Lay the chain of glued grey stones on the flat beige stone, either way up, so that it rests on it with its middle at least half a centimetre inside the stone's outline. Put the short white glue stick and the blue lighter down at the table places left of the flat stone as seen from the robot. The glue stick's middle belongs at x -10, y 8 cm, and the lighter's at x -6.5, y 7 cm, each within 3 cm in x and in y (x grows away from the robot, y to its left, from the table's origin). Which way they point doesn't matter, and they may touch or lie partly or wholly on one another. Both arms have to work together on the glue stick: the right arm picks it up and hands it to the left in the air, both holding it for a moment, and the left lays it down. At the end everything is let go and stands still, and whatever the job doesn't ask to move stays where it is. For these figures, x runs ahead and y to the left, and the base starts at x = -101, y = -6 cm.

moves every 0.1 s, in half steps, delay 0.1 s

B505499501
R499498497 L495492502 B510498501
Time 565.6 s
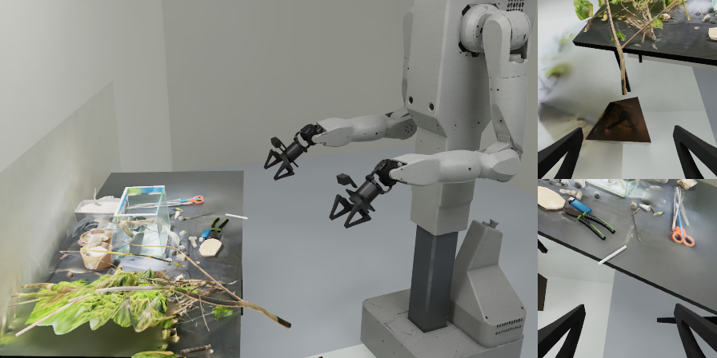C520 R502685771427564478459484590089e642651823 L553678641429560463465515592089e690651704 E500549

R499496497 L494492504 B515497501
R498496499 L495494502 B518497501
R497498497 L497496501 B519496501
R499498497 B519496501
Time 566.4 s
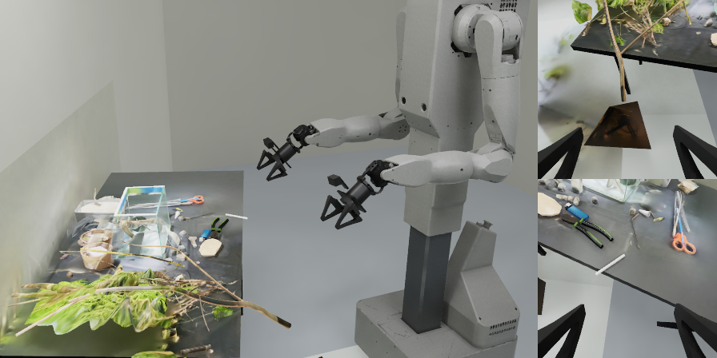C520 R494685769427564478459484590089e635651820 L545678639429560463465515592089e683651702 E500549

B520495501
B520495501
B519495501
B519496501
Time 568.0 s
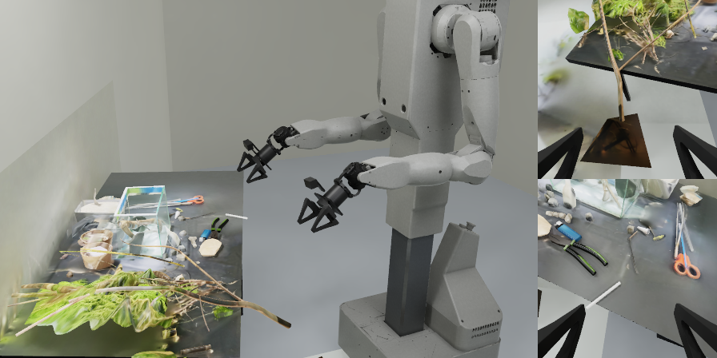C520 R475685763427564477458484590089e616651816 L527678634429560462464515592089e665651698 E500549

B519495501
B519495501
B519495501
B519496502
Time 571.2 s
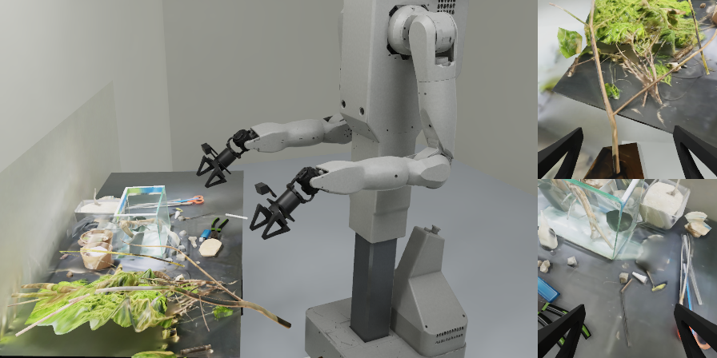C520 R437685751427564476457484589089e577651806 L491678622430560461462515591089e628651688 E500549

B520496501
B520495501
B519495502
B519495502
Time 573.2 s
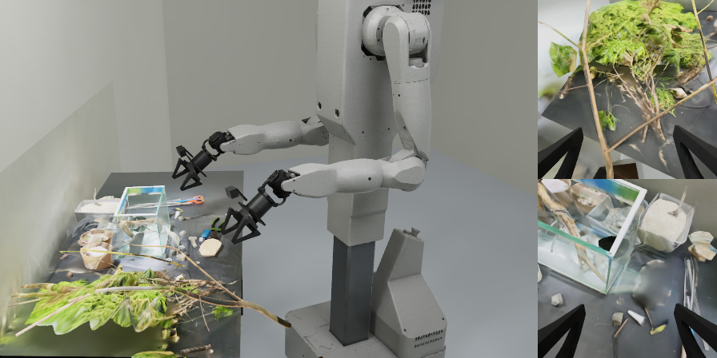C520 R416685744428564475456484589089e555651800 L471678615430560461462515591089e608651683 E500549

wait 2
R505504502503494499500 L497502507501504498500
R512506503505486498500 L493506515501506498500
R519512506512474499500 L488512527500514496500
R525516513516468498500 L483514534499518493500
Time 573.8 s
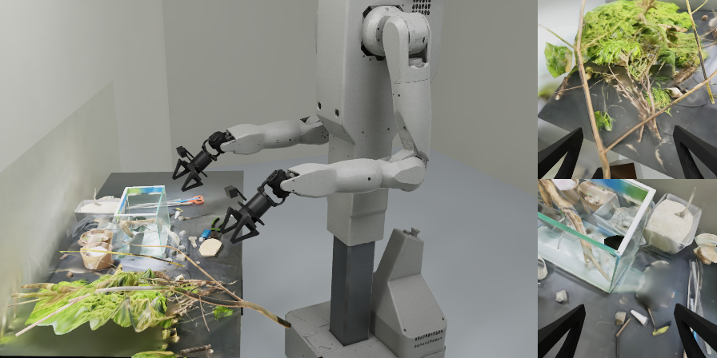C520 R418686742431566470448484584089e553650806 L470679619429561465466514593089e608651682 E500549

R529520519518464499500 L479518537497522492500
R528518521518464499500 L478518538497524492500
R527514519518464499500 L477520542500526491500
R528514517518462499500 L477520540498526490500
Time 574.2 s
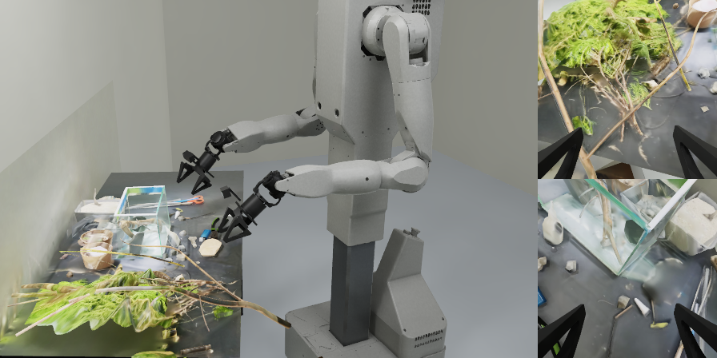C520 R425690744442572462428477566089e548645822 L466683630427565478484515597089e608650675 E500549

R527514514515462500500 L476516538498524490500
R525514518517462501500 L476516539498524490500
R524514515518464499460 L474518539498524490460
R525514513518462499460 L474518539497526492460
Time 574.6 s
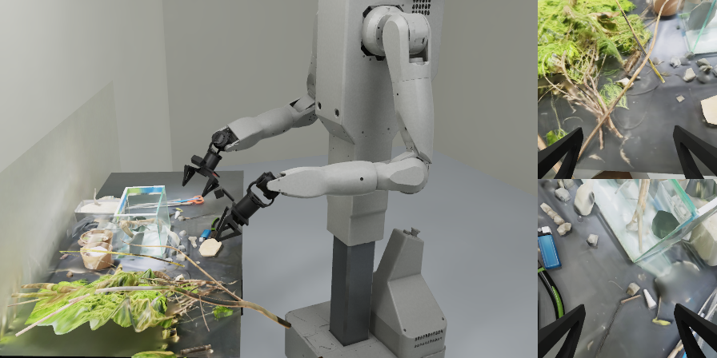C520 R433695745455577456413473542075e541639836 L461688640429570491502516599075e606649668 E500549

R518508513515462500460 L475518537497526492460
R518508515515464500471 L476518538497524492478
R519510515515464500487 L475516537500524491494
R523512513515462500500 L473516540500526491500
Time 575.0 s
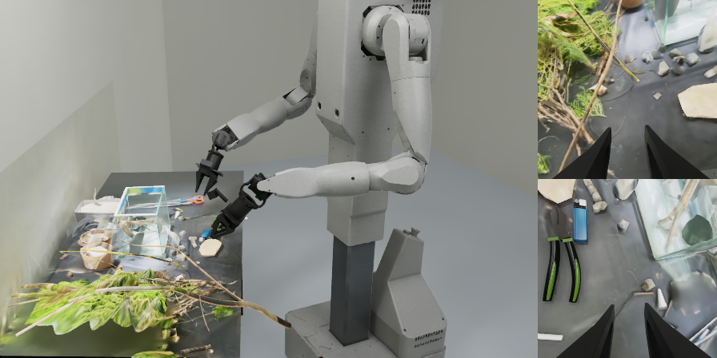C520 R438697746468582453405471515026e533632845 L457693650433574504521515597033e601647661 E500549

R521512512516462498500 L472516538497526492500
R518512513518464499500 L471514535497524492500
R515508511515464500500 L470514537499524493500
R517508510515462500500 L471516540499524493500
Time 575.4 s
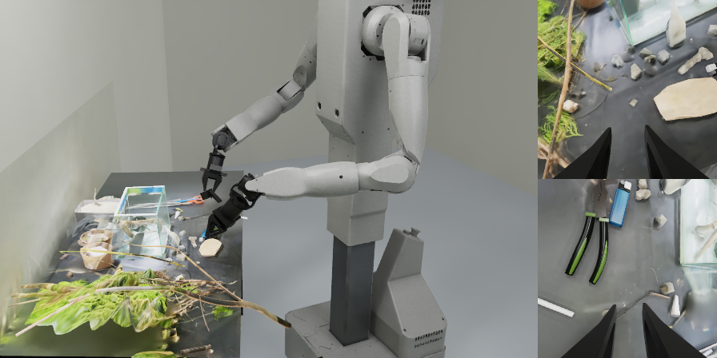C520 R444700747480587455404473490026e526627849 L453697659439578514538513592033e594645657 E500549

R518512513515462500500 L469516539497524492500
R519512511515464500500 L471516540497526492500
R520510509513464499500 L469514541499526493500
R523510508514462498500 L467512538499524493500
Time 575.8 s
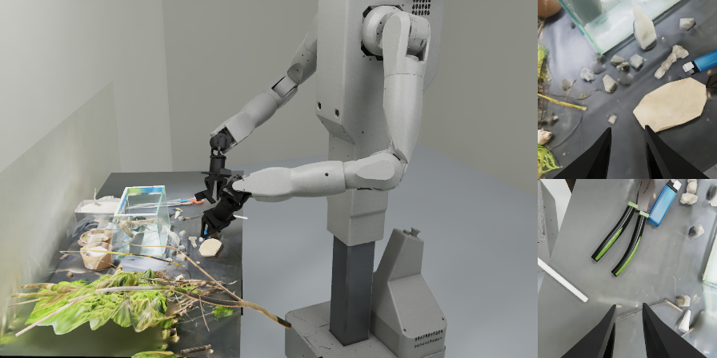C520 R451704749494592462411478459026e519622851 L448702669449582526557510582033e583642653 E500549

R520510509514462498500 L467514538499524493500
R518510508515464500500 L467512549501526494500
R518512508515464500500 L465512552501526494500
R523512508514464498500 L464512550499524493500
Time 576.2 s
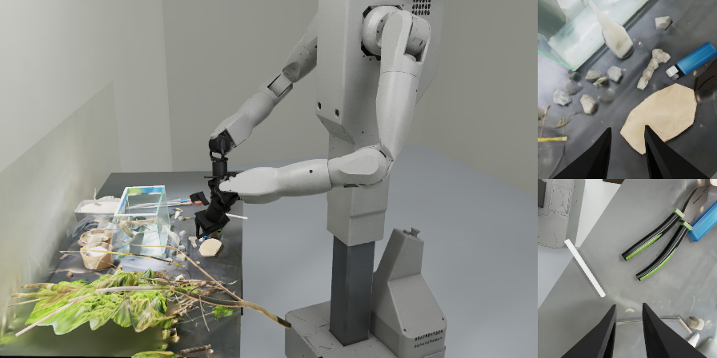C520 R457707750505596472425485435026e514620850 L444707678459585534571506570033e573638653 E500549

R521512507512466499500 L466510546499522493500
R515508505511470500500 L470508541500520496500
R512506503509476500500 L474506532500516496500
R510506502507480499500 L482506525500512496500
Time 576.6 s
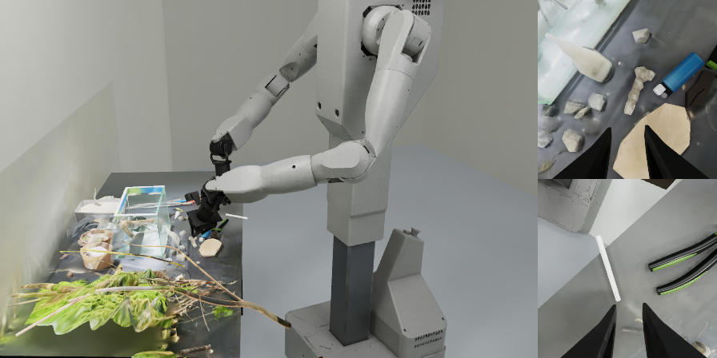C520 R462710752511597481439491421026e511620848 L440709686467586538579503561033e563636655 E500549

R508506501507482499500 L484504521499510497500
R510506502507484499500 L485502518501510498500
R510504498504486500500 L488502517501508498500
R508502497504486500500 L489502515501506498500
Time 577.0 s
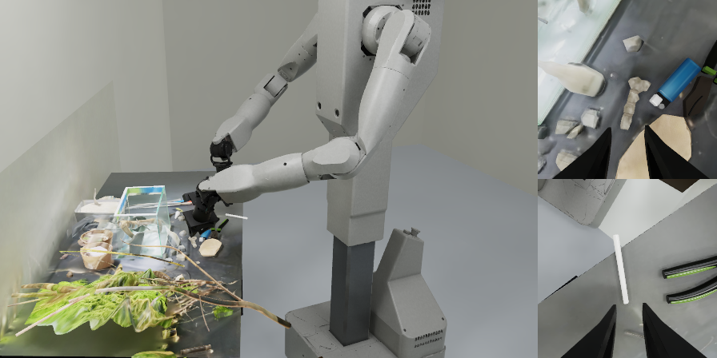C520 R464711753514598487449496414026e510619847 L438711690473587541584501555033e557634658 E500549

R504502500503492499500 L493500510
R505502498503492499500 L493500510498506499500
R507504499504488500500 L492502512498506499500
R509504500504488500500 L491500511500506500500
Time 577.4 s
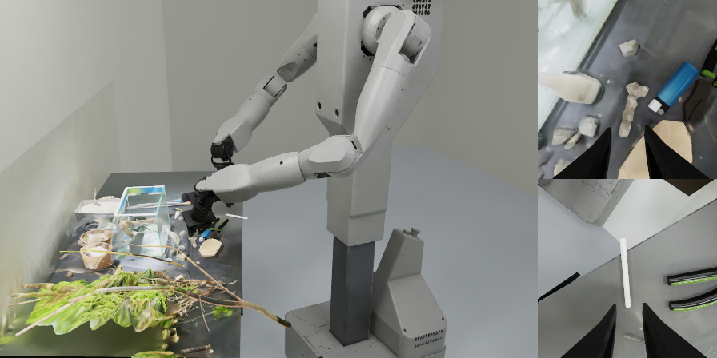C520 R465712754515599492455499411026e509620846 L437712691475588541586500552033e554633659 E500549

R504500495500494500500 L491496509
L496496505
hold
hold
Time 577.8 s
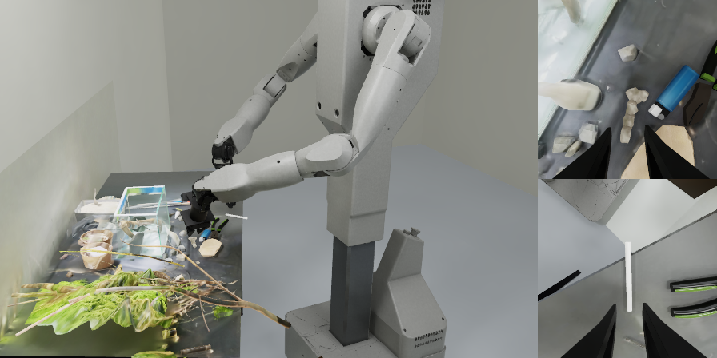C520 R466712754515599492457500410026e509620846 L436712692475587542586500550033e553632660 E500549

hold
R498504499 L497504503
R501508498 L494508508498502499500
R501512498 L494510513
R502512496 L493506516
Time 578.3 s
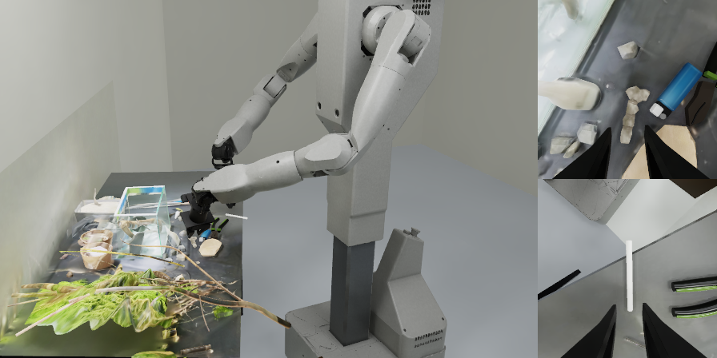C520 R466713754515599493457500410026e509620845 L436714693477588542587499550033e551632661 E500549

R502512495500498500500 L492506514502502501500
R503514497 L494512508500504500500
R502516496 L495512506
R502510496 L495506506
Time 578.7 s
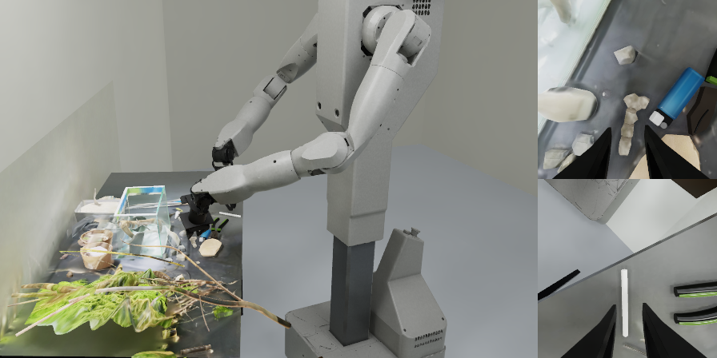C520 R466716754515599493458500409026e509621844 L435716695478588542588499548033e549631663 E500549

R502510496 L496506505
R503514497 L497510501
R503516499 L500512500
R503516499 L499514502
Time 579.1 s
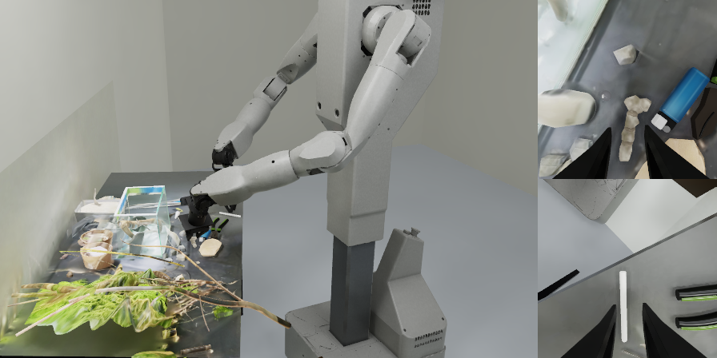C520 R466718754515599493458500409026e509622843 L435718695478588542588499548033e548631665 E500549

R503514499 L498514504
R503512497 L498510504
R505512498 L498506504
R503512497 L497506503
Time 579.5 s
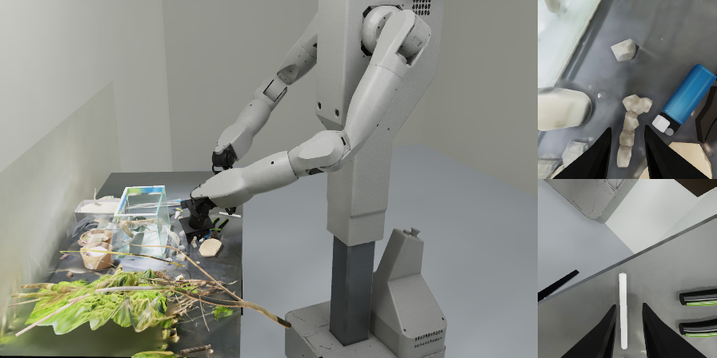C520 R466720753515599493458500409026e510623842 L435720695478588543588499548033e547631666 E500549

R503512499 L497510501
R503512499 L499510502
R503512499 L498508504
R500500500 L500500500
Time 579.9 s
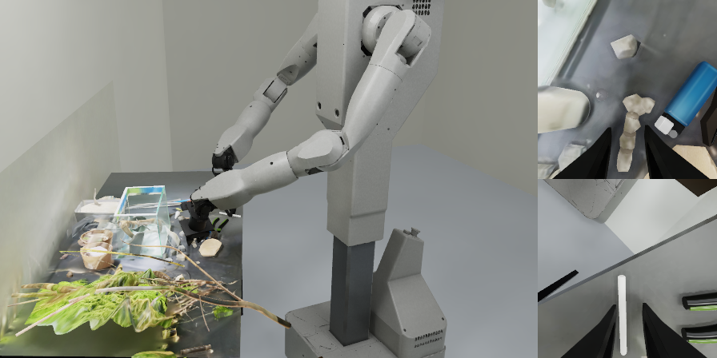C520 R466722754515599493458500409026e510623842 L435722695478588543588499548033e547631667 E500549

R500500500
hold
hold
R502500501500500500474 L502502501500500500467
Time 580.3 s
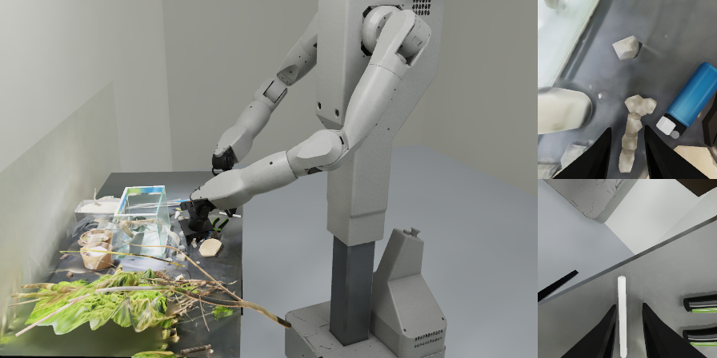C520 R466722754515599493458500409026e510623841 L435721695477588542588499548032e546630667 E500549

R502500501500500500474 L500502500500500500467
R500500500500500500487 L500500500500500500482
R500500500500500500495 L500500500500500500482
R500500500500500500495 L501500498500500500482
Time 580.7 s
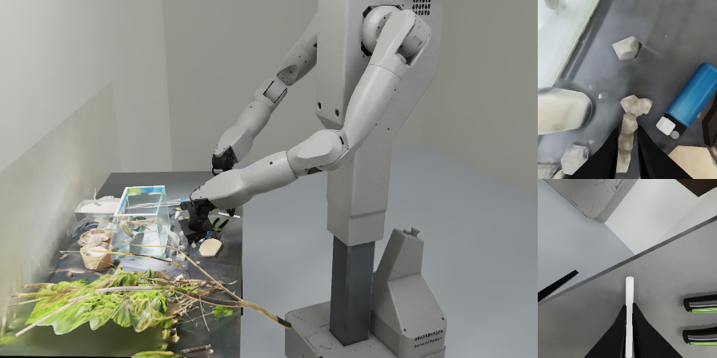C520 R466722754515599493458500409006e510623841 L435721695477588542588500548019e547630667 E500549

R500500500500500500495
R500490500 L500490500
R500480500 L500480500
R500466500 L502458501500506500490
R497452503 L505448494500510500490
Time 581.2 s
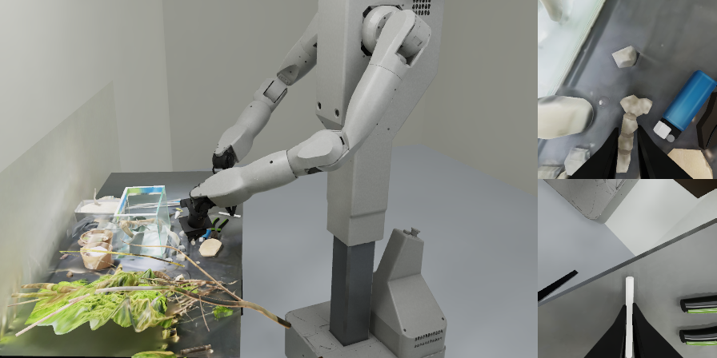C520 R467719753515599493460500409006e509622843 L434717697478587544589499546019e548631665 E500549

R496438505 L526452472500516500490
R496436505 L540462459500520500490
R497452503 L537478457497514501490
R497462503 L532494459497510501490
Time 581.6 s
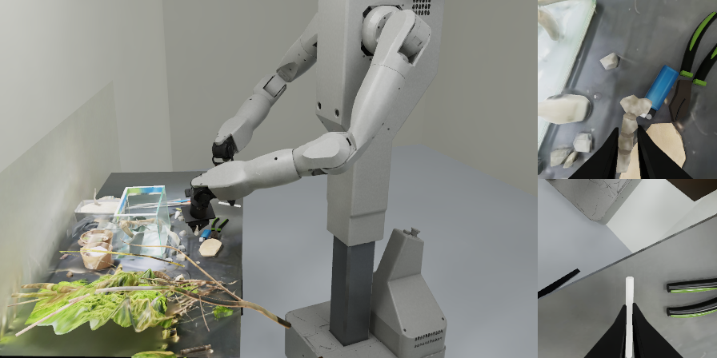C520 R466708753515599493460499409006e508619846 L439708692483587546593500536019e552631657 E500549

R497464501 L537506473498512499490
R497464503 L538508480501512498490
R493468501 L528504482500510500490
R495476502 L521502483500506500490
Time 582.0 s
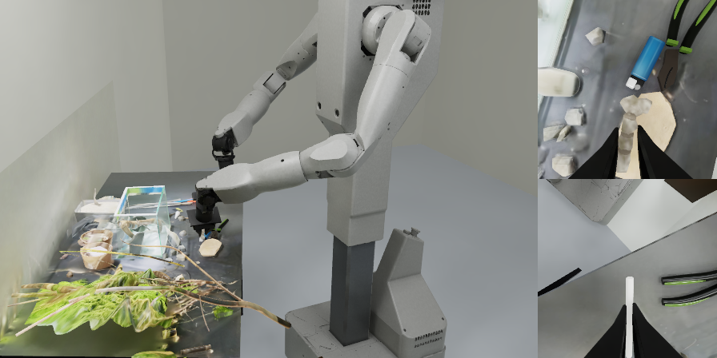C520 R466703753515599493459500409006e508617848 L445710687486588546596499529019e556630651 E500549

R497482501 L516500490500506500490
R497484501 L517502488
R497484501 L517502488500504500490
R496482500 L516502490500506500490
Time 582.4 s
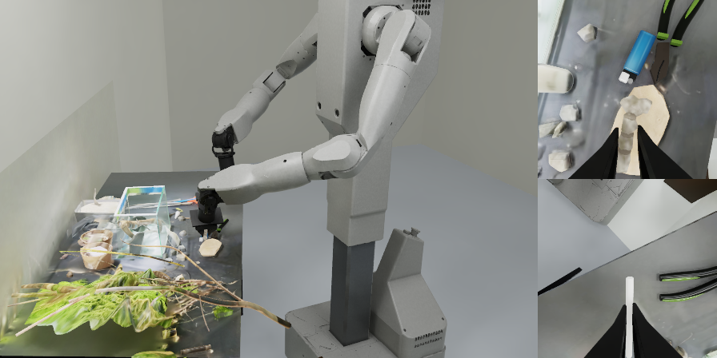C520 R467700753515599493460500409006e507616849 L448709686487587547596500526019e558631649 E500549

R495482502 L516504490
R496486500 L511502490
R495492502 L507500494
R497496501 L503500497
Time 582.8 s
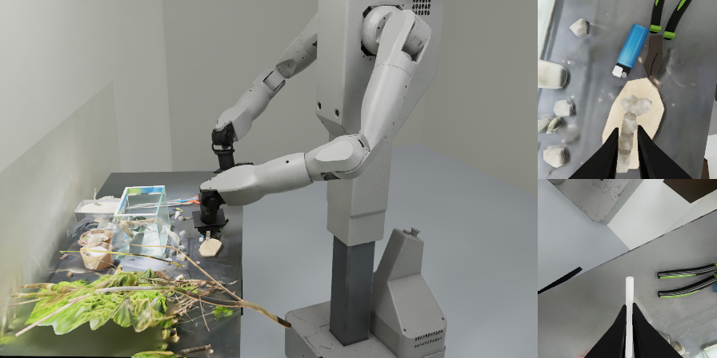C520 R466698753515599493459499409006e507615850 L450710684488588547597500525018e559631648 E500549

R497496501
R497496501
R497498501
R497498501
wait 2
L503514499500502500490
L505526498503504499490
L504532500
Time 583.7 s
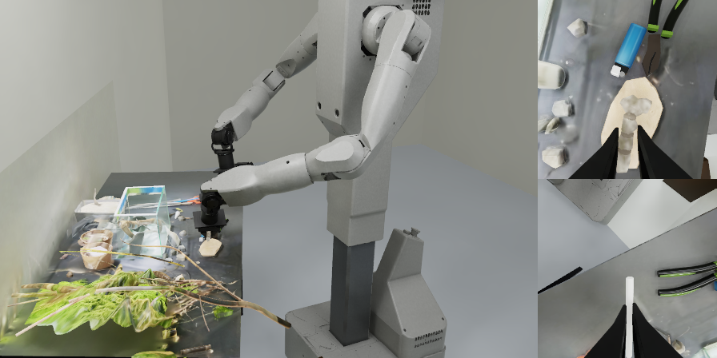C520 R466698753515599493459500409006e507615850 L451712683489587548597500523018e559631648 E500549

L502534501
R498498495499506497495 L497522507
R498496490496512494495 L494512513
R497496481492520488495 L496504509499500502516
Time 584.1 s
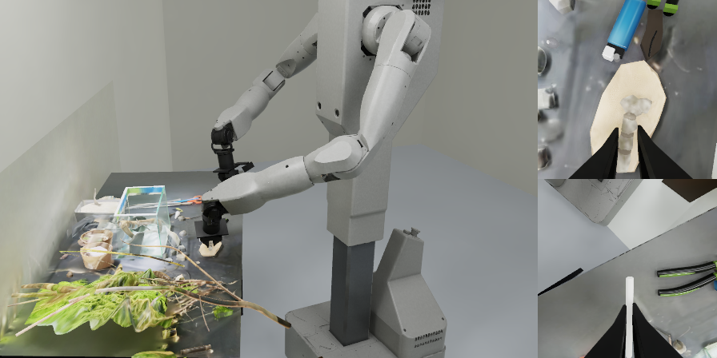C520 R466696753516598491456499410006e507616849 L452717682490587548597499523018e559631650 E500549

R497498477490526484495 L495500506499500502516
R500500471489530482495 L497498501500500500515
R504502471489530480495
R504502471489532480495 L497484501
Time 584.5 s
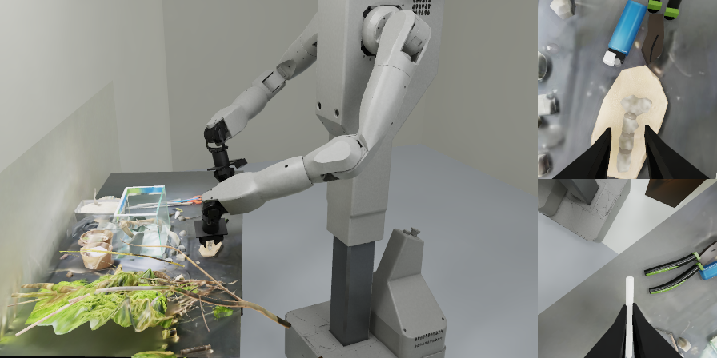C520 R464694749524595482441499420006e507617848 L451717683490587548597499523033e558631650 E500549

R502500470489532482495 L497468503
R503502473489530482495 L498458504507494499500
R503502473489530480495 L498456499515486496500
R504502471489532480495 L507464494522480490500
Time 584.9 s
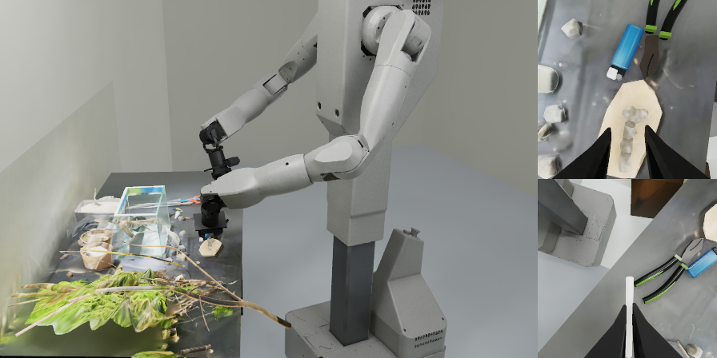C520 R463693743531589466423503437006e510621845 L450709686488584552597497526033e560631649 E500549

R502502470489532482495 L513472495525476487500
R504502471487530481495 L518476504527476488500
R506504472488530479495 L523478508529476489500
R504502471489532480495 L526478512529478489500
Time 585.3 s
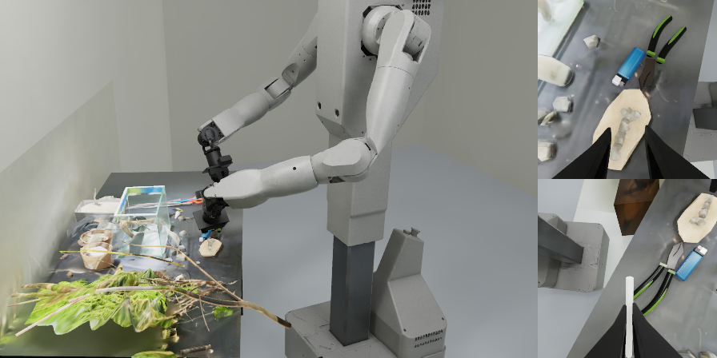C520 R461691737533581452411509455006e514625843 L452703685484574565590484540033e565634649 E500549

R502502470489532480495 L526480512527478488500
R504502471489530480495 L528482511528476486500
R504504471489530480495 L527480512530476487500
R507502470489530482495 L531482514529476489500
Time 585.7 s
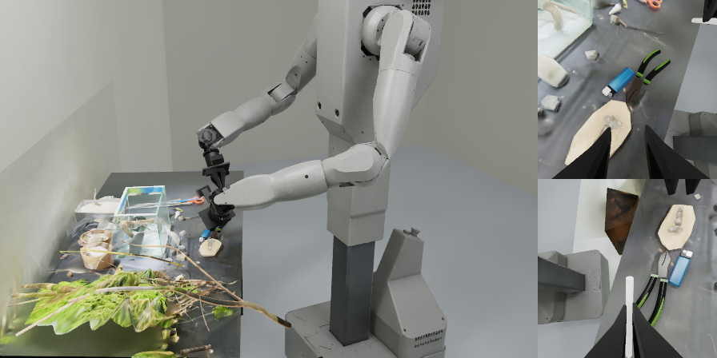C520 R460690732531573439405518475006e519629840 L455697687478561576581468550033e573637650 E500549

R507502470489532482495 L533486515527478488500
R507502470488532479495 L535488516527478488500
R507504470488530479495 L533488515527476488500
R507502470489530480495 L532484517530476487500
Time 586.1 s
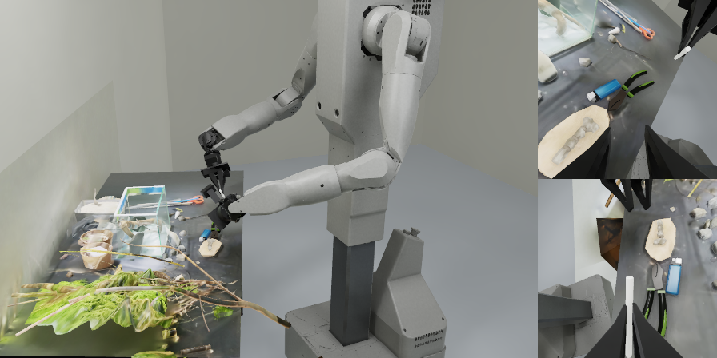C520 R458688726524564427405529494006e526634837 L461693688469548582569452554033e583642654 E500549

R507502470489530480495 L530484520530478487500
R505502469488532479495 L530486522529478489500
R506502468488532479495 L527484528529476489500
R509502467488530479495 L528484530532476488500
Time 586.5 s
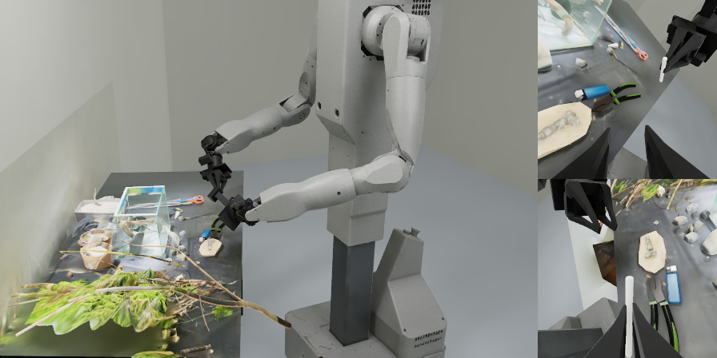C520 R457687723515556419409540511006e534639832 L465690689459536584557438554033e592645659 E500549

R510502467488530479495 L530486531532478488500
R507498466488530479495 L524490535529478489500
R507498466488532479495 L518492539529478489500
R507498466487532481495 L507498543526482492500
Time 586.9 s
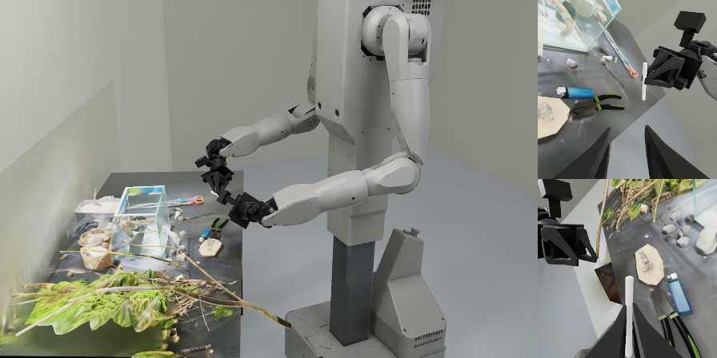C520 R455686717502548412421555528006e546645822 L470687693446522581541423548033e601649672 E500549

R509496465487530481495 L498506543520486494500
R511498466488530479495e560518446 L495504526511494496500
R506496468489528482495e551512451 L495498511e502500496
R505498478492518488495 L496496498e501498483
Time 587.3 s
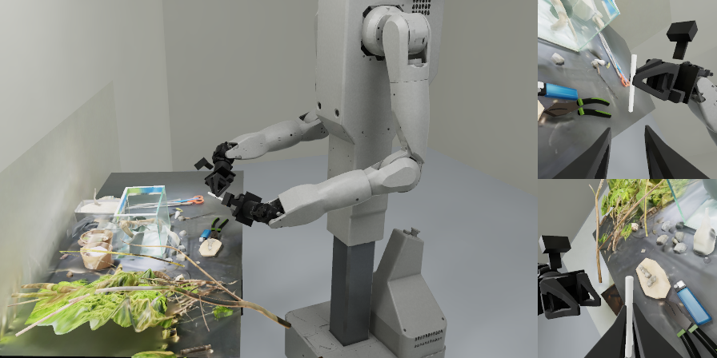C520 R455685711488540409436567538006e556649812 L470687701442515580537417542033e604651680 E500549

R502500486493514490495 L497500488
R503500484493516490495 L496500489
R501500483494518489495 L495498498
R509500480494514489495e524502480
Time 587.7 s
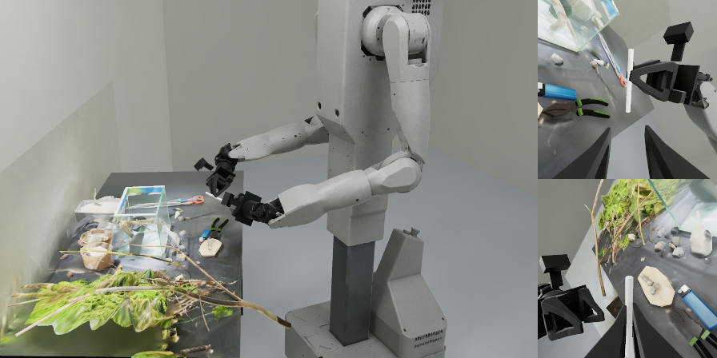C520 R453684710480538410445571543006e561650805 L470687700442516580537417542033e604650678 E500549

R509500480493512490495e518500489
R505500489494512493495 Le505498485
R498504499499510497495 Le505498485
R503502497
